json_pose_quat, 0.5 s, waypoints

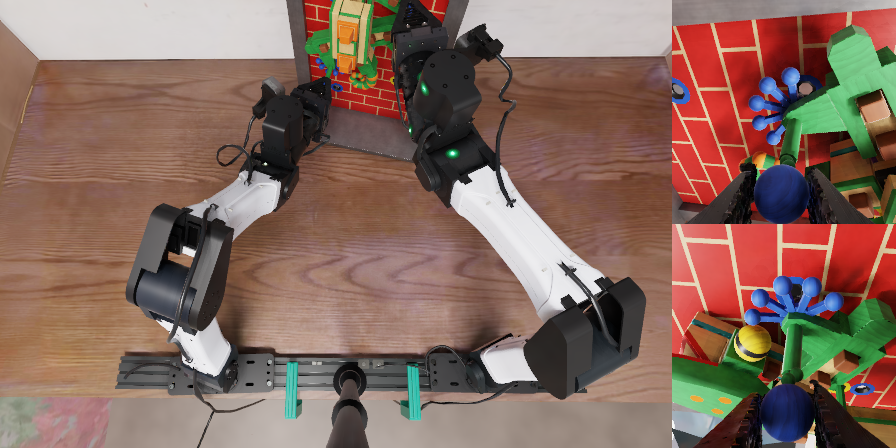R 484 -80 417, 99 11 7, 8 -9 -99, 23. L 517 48 207, 91 -37 -19, 15 -15 98, 23. Camera 0 21 873, 34 1 -94, 0 -100 -1
{"right": {"position": [0.484, -0.080, 0.417], "rotation": [0.520, -0.529, 0.431, -0.515], "gripper": 0.023}, "left": {"position": [0.517, 0.048, 0.207], "rotation": [0.511, 0.660, 0.403, 0.376], "gripper": 0.023}}

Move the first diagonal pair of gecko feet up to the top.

{"right": {"position": [0.483, -0.091, 0.493], "rotation": [0.529, -0.517, 0.428, -0.519], "gripper": 0.012}, "left": {"position": [0.522, 0.059, 0.265], "rotation": [0.515, 0.654, 0.400, 0.383], "gripper": 0.012}}
